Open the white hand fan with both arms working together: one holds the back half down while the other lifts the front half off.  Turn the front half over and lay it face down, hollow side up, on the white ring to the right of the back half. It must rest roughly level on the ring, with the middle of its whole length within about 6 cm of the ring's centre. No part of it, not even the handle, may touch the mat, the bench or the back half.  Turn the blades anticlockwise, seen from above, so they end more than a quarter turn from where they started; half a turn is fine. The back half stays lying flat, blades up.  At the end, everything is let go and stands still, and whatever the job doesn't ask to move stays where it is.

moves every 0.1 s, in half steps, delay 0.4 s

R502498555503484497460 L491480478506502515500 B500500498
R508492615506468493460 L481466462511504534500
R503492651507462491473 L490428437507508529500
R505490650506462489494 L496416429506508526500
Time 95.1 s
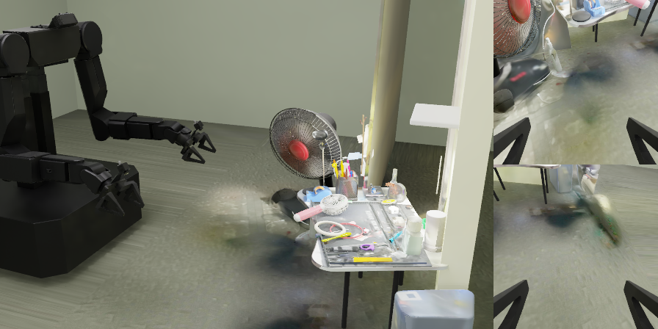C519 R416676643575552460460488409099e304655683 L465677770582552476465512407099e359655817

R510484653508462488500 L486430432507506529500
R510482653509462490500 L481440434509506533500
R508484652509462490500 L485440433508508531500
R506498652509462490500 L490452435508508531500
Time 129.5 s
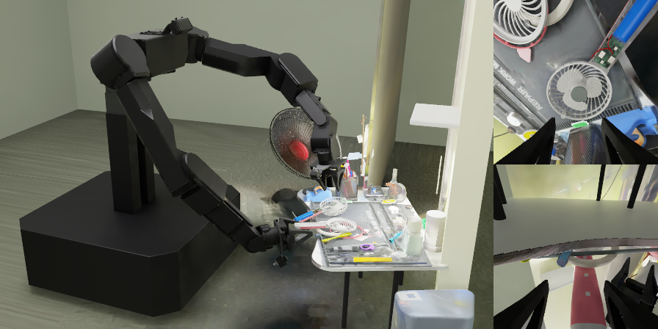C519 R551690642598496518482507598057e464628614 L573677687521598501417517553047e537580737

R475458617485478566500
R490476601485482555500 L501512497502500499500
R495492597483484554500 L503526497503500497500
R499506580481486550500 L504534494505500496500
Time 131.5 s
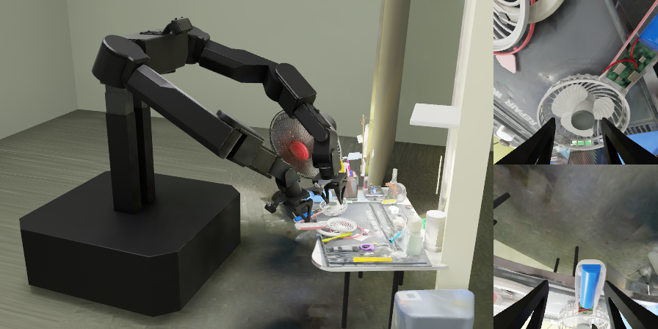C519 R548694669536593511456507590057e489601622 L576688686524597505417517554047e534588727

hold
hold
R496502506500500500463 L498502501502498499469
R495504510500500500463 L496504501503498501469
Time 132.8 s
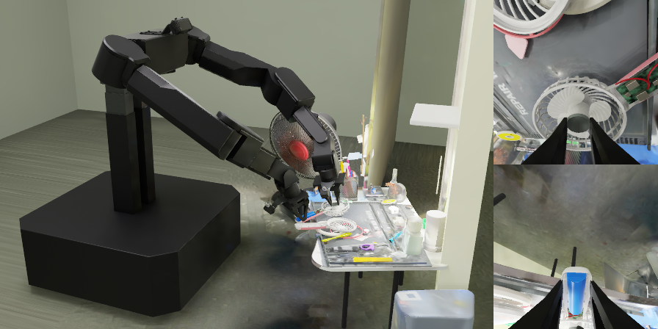C519 R547696671537592511457506590027e489602623 L576689685526596509404525513022e533594731

R495502504 L486506501473416498500
R497502503 L488502498475418497500
R496502501 L488504498476418499500
L489504494476418499500
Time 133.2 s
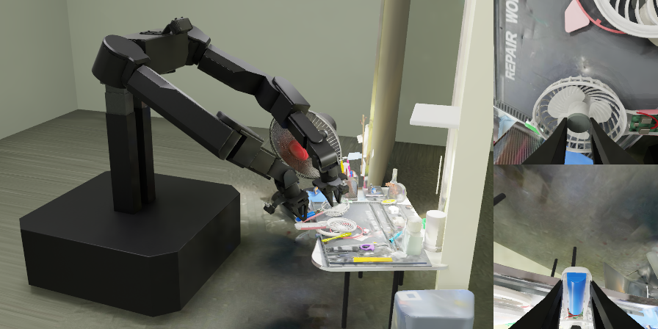C519 R547696671536592511457506590027e489602624 L576689685525596508424525441022e529604739

L489504494476418499500
R499502496 L490504491476418499500e465548471
L490504491476418499500e463546465
R499502496 L491504488483450500500
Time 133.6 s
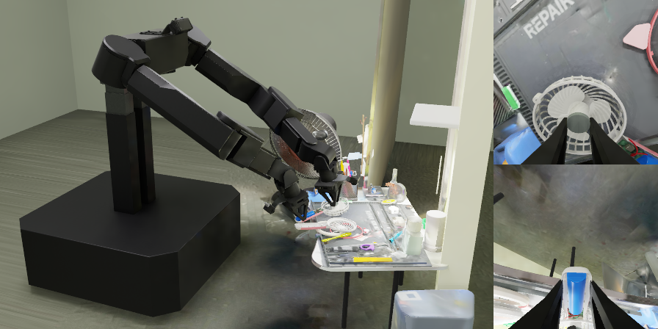C519 R547696672536593512456506590027e489602624 L575689686525596508467516407022e525612739

R499502496 L494502490491488506500
L494500491
L495500493
L495500493
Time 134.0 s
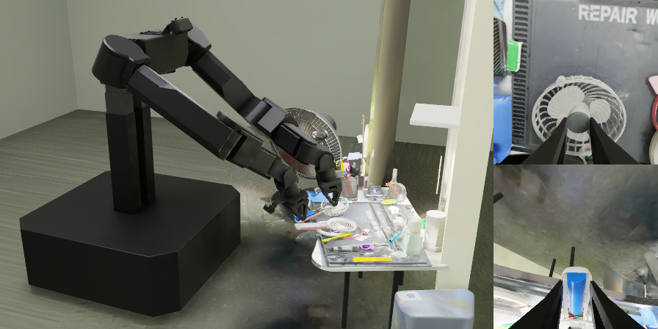C519 R547696672536593512456506590027e489602624 L575689686525597508519503402022e520619735

L495500493
L495500493
L495500493
R499502498500500500523 L495500493498500501526
R499502496500500500523 L495500493498500501526
R502498495499500498515 L496500495498500501517
R514486492
R513486490
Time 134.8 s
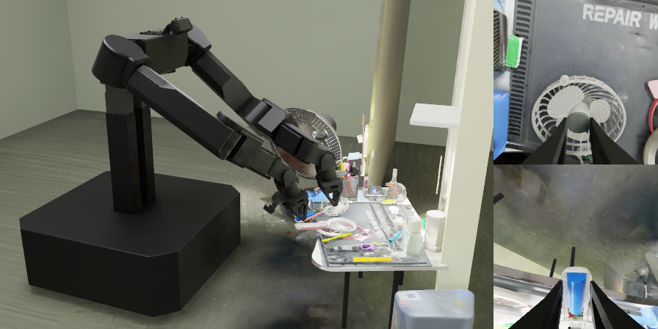C519 R547696672536593512456505590034e489602624 L575689686524597507519503402031e520620734

R510488492
R510488494
R505478496 L497484499
R496470495 L494470496
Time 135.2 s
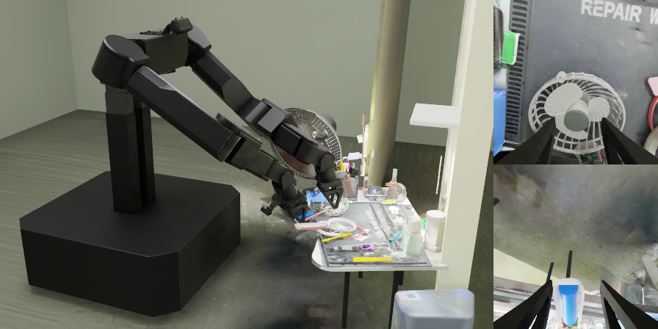C519 R545698673534593512456504590049e488603624 L574690686524597507519503402047e519620734

R486458493 L496448495
R481450486 L502432506
R473428485 L504408511502502493500
R468410489 L504382505501502491500
R476438499 L516408498500504489500
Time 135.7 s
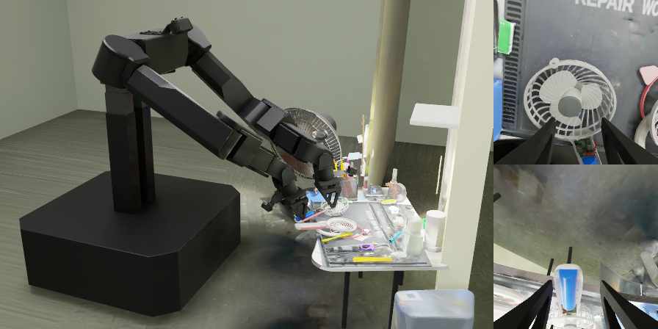C519 R544693673535593512455506589049e489600621 L570686683520598506519502402047e520619735

R489476504 L523454497498506490500
R494500502 L513490510
R495504498 L507502517
R493506498 L508498516
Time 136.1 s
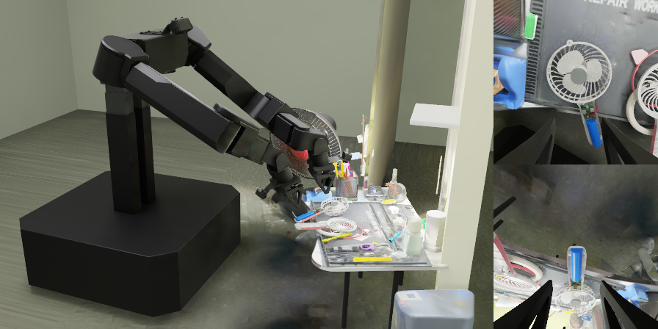C519 R541679670536592512455506589049e488593613 L567670682521598505519502402047e524614739

R493504498 L510496515
R495504498 L510496513
R495504498 L507496508
R497504497 L503496503
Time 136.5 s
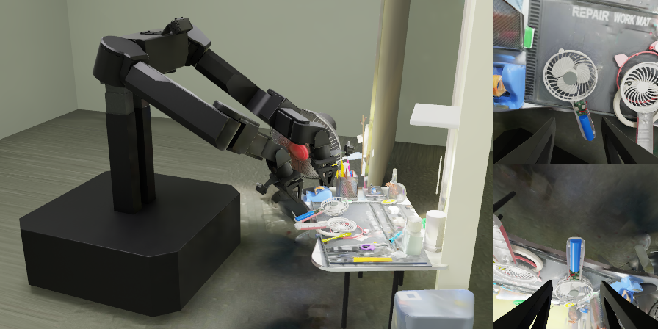C519 R541678671537592512455506589049e488591612 L568669682522598505518501402047e525612739

R497504497
hold
hold
hold
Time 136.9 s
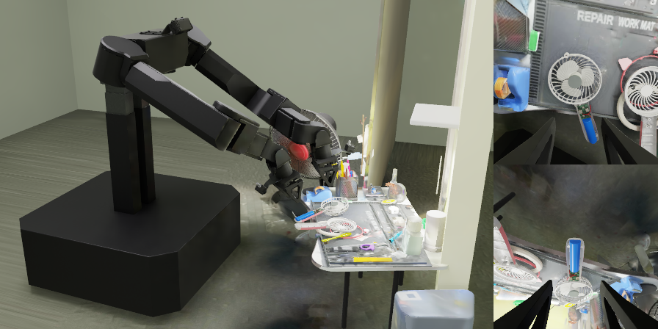C519 R540679670536592512455506589049e488591612 L569669684522597506518502402047e526612740

hold
hold
hold
hold
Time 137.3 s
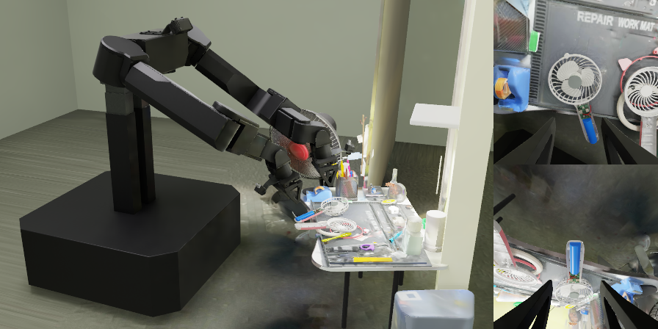C519 R540679670536592512455506589049e488592612 L569669684522597506518502402047e526612740

hold
hold
hold
hold
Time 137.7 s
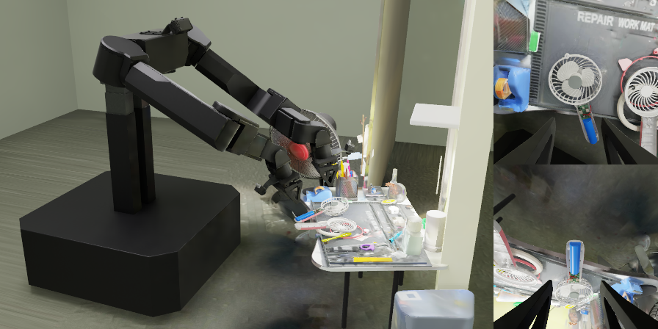C519 R540679670536593512455506589049e488592612 L569669684522597506518502402047e526612740

hold
hold
hold
hold
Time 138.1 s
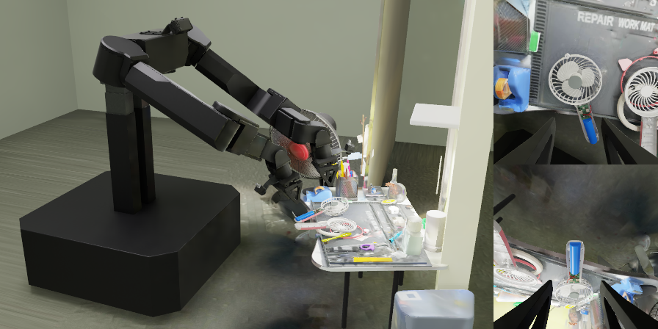C519 R540679670536593512455506589049e488592612 L569669684522597506518502402047e526612740

done
